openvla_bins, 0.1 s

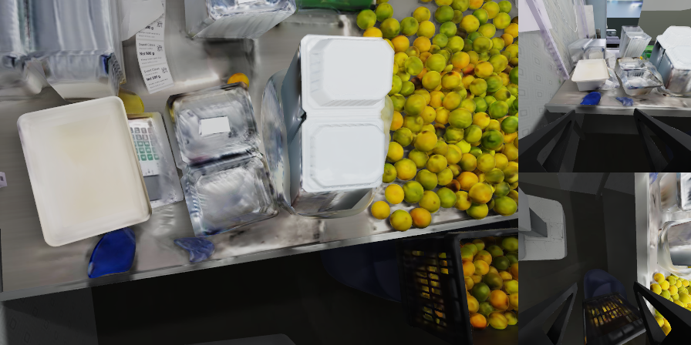R 289 428 756, -52 -21 83, 3 -97 -23, 89. L -182 350 605, -22 -89 39, 97 -14 22, 90. Base. Camera 901, 20 -15 -97

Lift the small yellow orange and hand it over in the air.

128 128 128 128 128 128 252 128 128 128 128 128 128 253 132 127 128
